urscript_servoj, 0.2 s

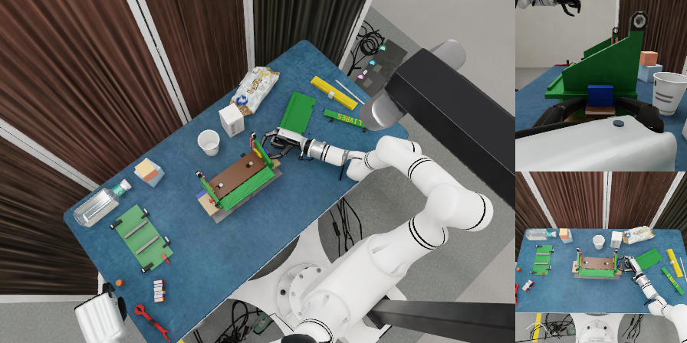R joints 46 -112 -5 -38 -74 62 83, 474 -109 96, 4 100 1, 100 -4 1, 39, tips -9 70 130, -9 131 136, -15 88 81, -33 87 76, -52 92 73. L joints -42 -63 60 -78 -127 -118 -209, 363 473 278, 45 -27 -85, 86 -13 49, 20, tips -7 76 136, -5 120 143, 6 89 89, 23 90 84, 42 97 82. Camera 139 207 1201, 26 -21 -94, -64 -77 0
servoj([0.7966, -1.9567, -0.0923, -0.6622, -1.2831, 1.0789, 1.4465]) # right
rq_move(157) # right
set_thumb([-0.009, 0.070, 0.130]) # right
set_index([-0.009, 0.131, 0.136]) # right
set_middle([-0.015, 0.088, 0.081]) # right
set_ring([-0.033, 0.087, 0.076]) # right
set_little([-0.052, 0.092, 0.073]) # right
servoj([-0.7292, -1.1003, 1.0439, -1.3549, -2.2152, -2.0527, -3.6512]) # left
rq_move(206) # left
set_thumb([-0.007, 0.076, 0.136]) # left
set_index([-0.005, 0.120, 0.143]) # left
set_middle([0.006, 0.089, 0.089]) # left
set_ring([0.023, 0.090, 0.084]) # left
set_little([0.042, 0.097, 0.082]) # left

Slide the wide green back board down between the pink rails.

servoj([0.7848, -1.9517, -0.1052, -0.6401, -1.2984, 1.0855, 1.4793]) # right
rq_move(137) # right
set_thumb([-0.009, 0.071, 0.130]) # right
set_index([-0.009, 0.130, 0.136]) # right
servoj([-0.8091, -1.0573, 1.0744, -1.4471, -2.1872, -2.0184, -3.6621]) # left
rq_move(193) # left
set_thumb([-0.007, 0.077, 0.136]) # left
